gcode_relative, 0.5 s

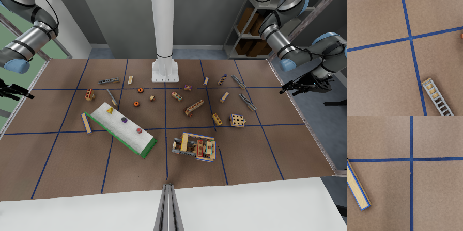R 453 -828 238, 3 12 -99, 1 -99 -12, 88. L 467 829 245, 3 -1 -100, -20 -98 0, 87. Camera 857 1 809, -41 7 -91, 6 100 5

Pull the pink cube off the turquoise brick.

T2 G91 G1 X-3.9 Y-23.7 Z-2.8 A-0.4 B0.1 C-2.6 S47.8
